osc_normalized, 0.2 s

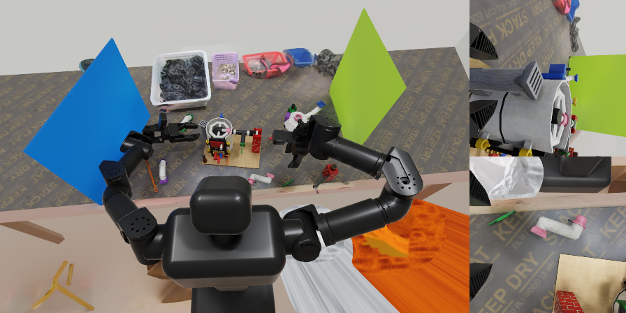R 371 -275 182, 0 17 -99, 100 1 0, 66. L 595 144 97, 22 -94 -25, -97 -23 1, 50. Camera -167 -34 1178, 49 0 -87, -3 -100 -1

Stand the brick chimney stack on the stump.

[-0.019, -0.164, -0.050, -0.029, -0.008, 0.033, -0.40, 0.000, 0.000, 0.000, 0.000, 0.000, 0.000, -0.05]
